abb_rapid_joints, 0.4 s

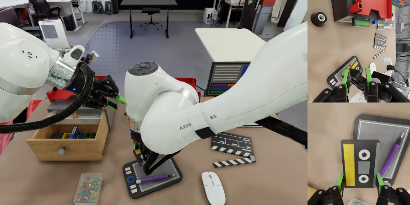R joints -6 19 60 -119 -22 131 130, 366 49 66, 3 5 -100, -87 -48 -5, 63. L joints -26 -20 5 -140 -53 137 10, 460 128 223, 18 -68 -71, 0 -72 69, 34. Camera -9 15 598, 78 -1 -62, -1 -100 0
T_ROB_R: MoveAbsJ [-6.1,19.3,60.1,-119.2,-22.4,130.8,129.6], vmax, fine, tool0;
T_ROB_R: g_MoveTo 62.8;
T_ROB_L: MoveAbsJ [-26.1,-19.6,5.3,-139.8,-52.8,136.9,10.4], vmax, fine, tool0;
T_ROB_L: g_MoveTo 34.0;

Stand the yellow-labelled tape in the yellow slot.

T_ROB_R: MoveAbsJ [-33.5,11.3,82.6,-129.5,-5.7,150.7,90.8], vmax, fine, tool0;
T_ROB_R: g_MoveTo 23.3;
T_ROB_L: MoveAbsJ [-26.6,-19.4,5.7,-139.5,-54.1,136.5,11.5], vmax, fine, tool0;
T_ROB_L: g_MoveTo 34.3;
